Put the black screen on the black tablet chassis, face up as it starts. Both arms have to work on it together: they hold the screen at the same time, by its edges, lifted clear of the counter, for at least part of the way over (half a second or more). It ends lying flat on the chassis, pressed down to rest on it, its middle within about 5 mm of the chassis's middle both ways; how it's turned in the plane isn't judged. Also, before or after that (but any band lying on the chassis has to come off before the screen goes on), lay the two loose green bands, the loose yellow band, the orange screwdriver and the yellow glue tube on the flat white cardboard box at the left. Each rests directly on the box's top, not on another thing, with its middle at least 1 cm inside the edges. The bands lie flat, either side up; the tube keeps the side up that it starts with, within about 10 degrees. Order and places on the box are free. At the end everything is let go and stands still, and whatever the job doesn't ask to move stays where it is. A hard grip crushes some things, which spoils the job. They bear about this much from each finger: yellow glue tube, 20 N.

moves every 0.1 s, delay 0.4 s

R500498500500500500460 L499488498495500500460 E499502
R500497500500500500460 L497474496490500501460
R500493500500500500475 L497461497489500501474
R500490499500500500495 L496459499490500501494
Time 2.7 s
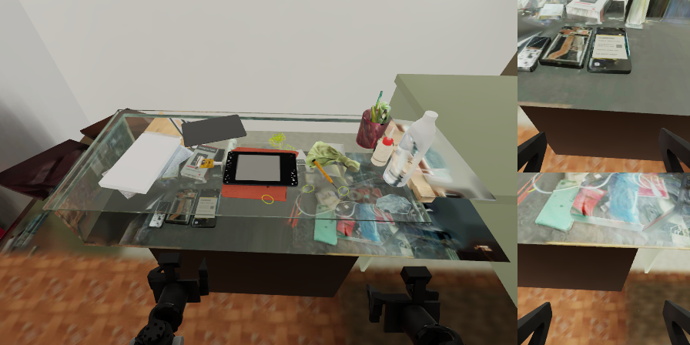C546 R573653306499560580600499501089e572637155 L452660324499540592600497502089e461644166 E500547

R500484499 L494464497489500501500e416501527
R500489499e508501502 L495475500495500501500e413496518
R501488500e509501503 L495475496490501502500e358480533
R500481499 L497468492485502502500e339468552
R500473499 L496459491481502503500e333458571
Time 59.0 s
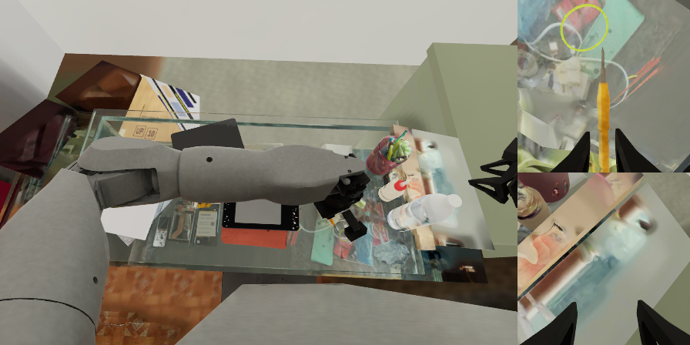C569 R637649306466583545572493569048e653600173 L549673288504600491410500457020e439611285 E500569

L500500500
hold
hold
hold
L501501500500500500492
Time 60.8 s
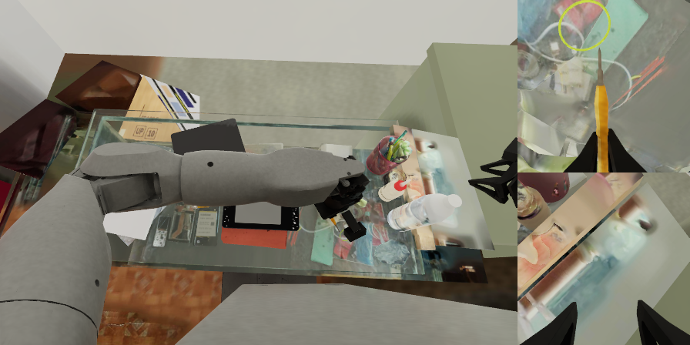C569 R637649306466583545572493569048e653600173 L549675288505600492409501458008e439613284 E500569

L506471506
L507483509502500497492
L505493506
L504495504
L504495504
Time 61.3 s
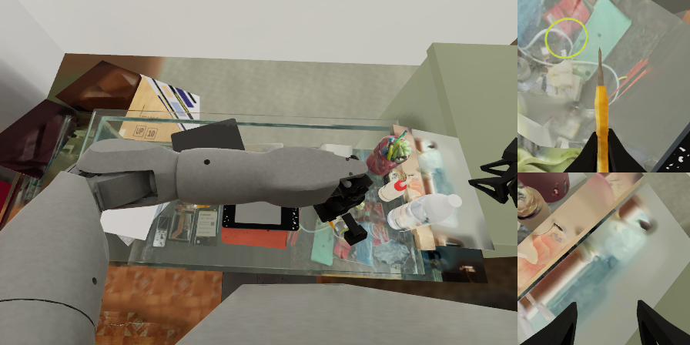C569 R637649306466583545572493569048e653600173 L547669285502600490409498459008e438611285 E500569

L504495504
L504495503
L502496502
L502497501
L501498501
L501498500
hold
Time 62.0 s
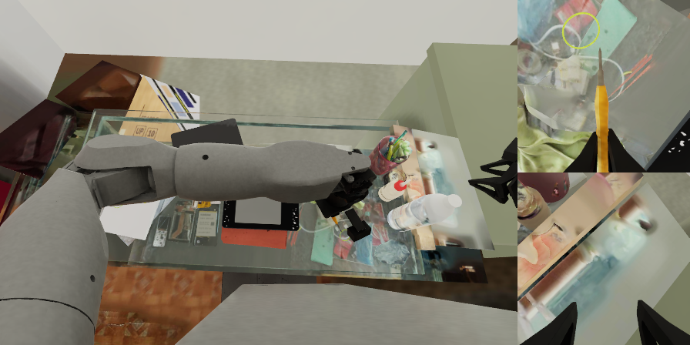C569 R637649306466583545572493569048e653600173 L548666287503600491409499458008e437610286 E500569

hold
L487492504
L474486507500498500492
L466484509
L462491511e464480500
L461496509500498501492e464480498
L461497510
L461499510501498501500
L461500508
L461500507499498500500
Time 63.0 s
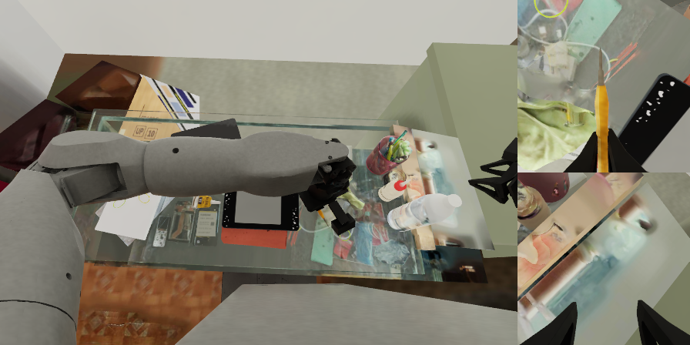C569 R637649306466583545572493569048e653600173 L536661290505599491410500456004e426605285 E500569

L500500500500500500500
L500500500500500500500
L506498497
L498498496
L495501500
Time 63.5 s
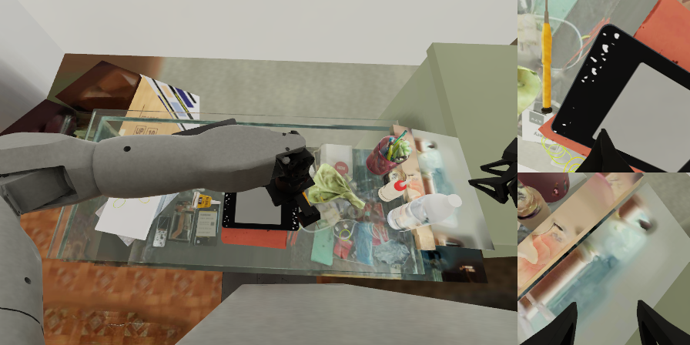C569 R637649306466583545572493569048e653600173 L518661294504600491412499453000e411599281 E500569

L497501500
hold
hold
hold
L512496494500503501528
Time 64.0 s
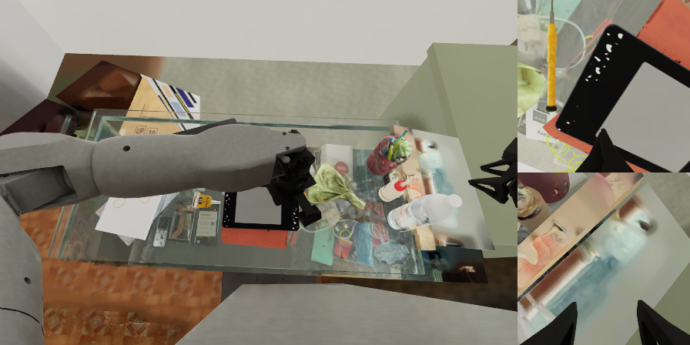C569 R637649306466583545572493569048e653600173 L520660294505600492411501454000e411600281 E500569

L525493489500505501528
L533497486500506500521
L534501488500506499500
L525504490500505500500
L515504495500503500500
L508506497
L505510499500501500500
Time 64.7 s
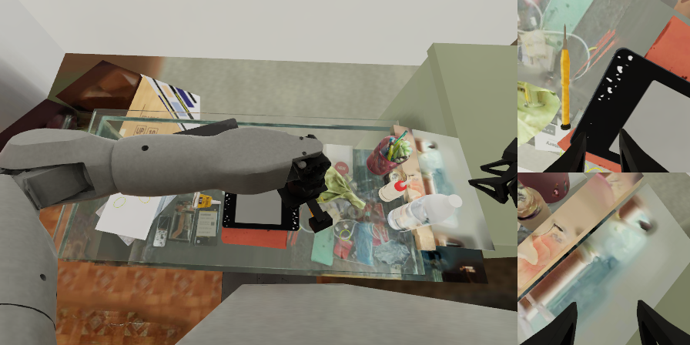C569 R637649306466583545572493569048e653600173 L528660289504599490409499460027e418601284 E500569

L505511497
L504509496
L505506497500501500500
L505506498
L505507499
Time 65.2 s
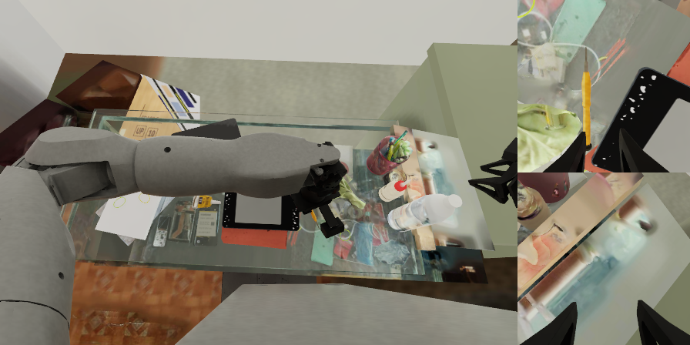C569 R637649306466583545572493569048e653600173 L533664288503600490407499463027e424604286 E500569

L505506498
L503504498
L502501498
hold
hold
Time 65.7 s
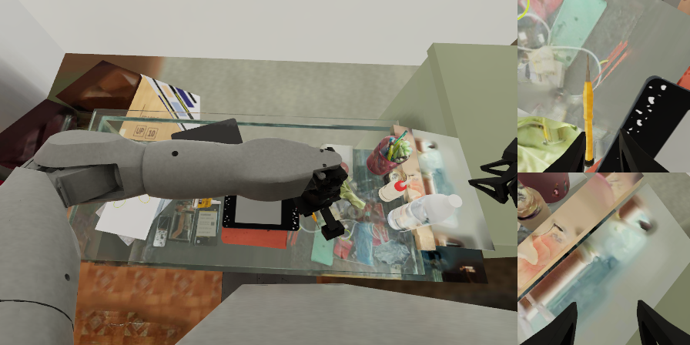C569 R637649306466583545572493569048e653600173 L535667287502599490407498463027e426605285 E500569

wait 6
L501502500500501500495
L503505499500501500495
L502505499
L502505499
L502505500
L502504500e502507494
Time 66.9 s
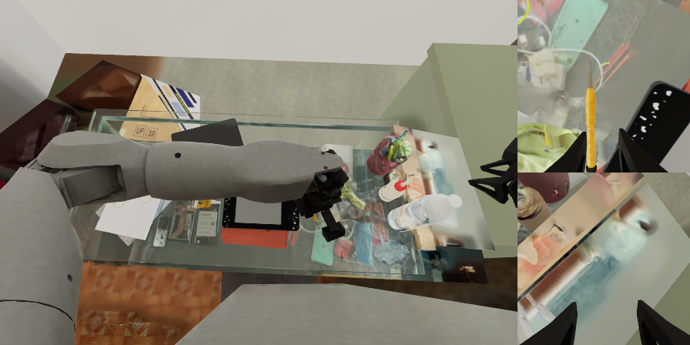C569 R637649306466583545572493569048e653600173 L536669287502600490407499464024e427606285 E500569

L502504499e502508493
L502506497
L501504500
L501502501
L500503501
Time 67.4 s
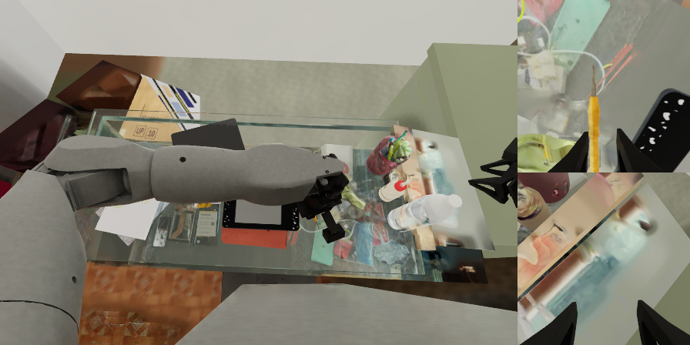C569 R637649306466583545572493569048e653600173 L537672286502600491406499465022e428608284 E500569

L500504501
L500504501
L500504501e500506494
L500504500e500507493
L499507498
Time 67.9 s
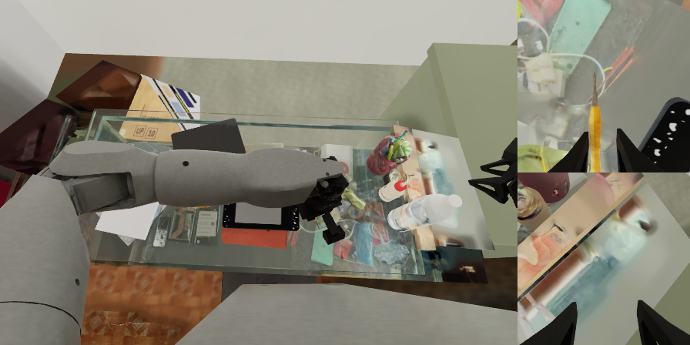C569 R637649306466583545572493569048e653600173 L537674286502599490407498465022e429610283 E500569

L500500500
hold
hold
L499499500
L499498500
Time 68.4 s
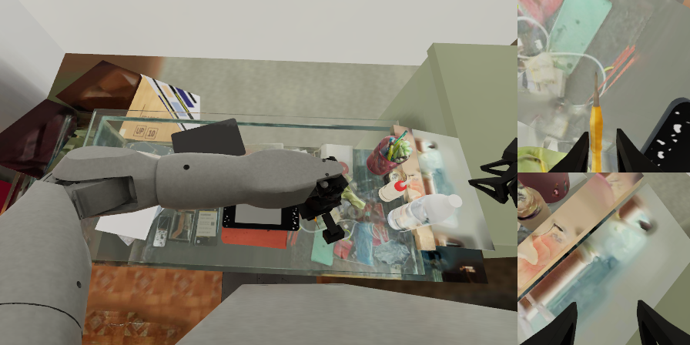C569 R637649306466583545572493569048e653600173 L537675286502600490406498465022e429612281 E500569

L499498500
L500499500500500499492
L500499500501500499492
L499499500500500500488
L499499499500500500490
L499499500500500500493
L500499500500500500493
L500499500500500500495
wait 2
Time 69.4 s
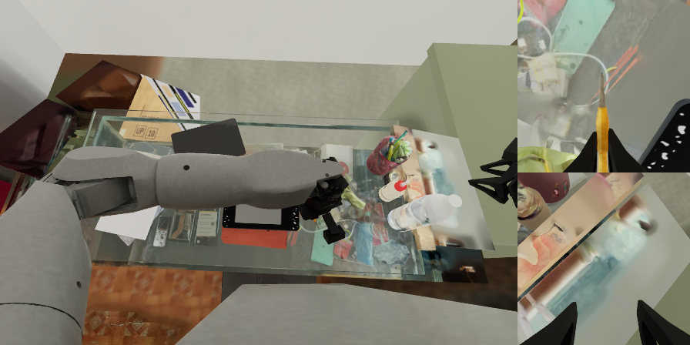C569 R637649306466583545572493569048e653600173 L538675287503600491406500465009e429612281 E500569

hold
L500493500
L500486500
L500475501
L500466502
L501474506
L501489505
L500498503
hold
